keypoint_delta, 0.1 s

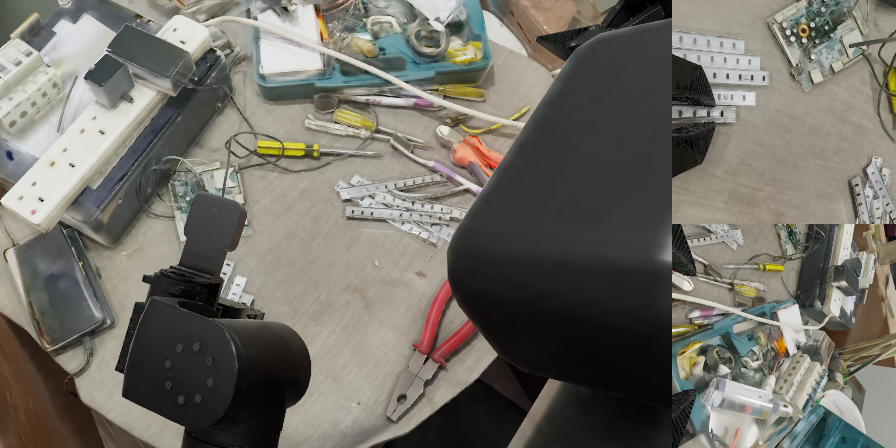R 234 640 587, -79 57 22, 25 -3 97, 95. L -120 796 260, 11 92 38, 95 1 -30, 15. Camera 821, 0 90 43, 100 0 0

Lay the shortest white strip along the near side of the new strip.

L503504500487501504516501495
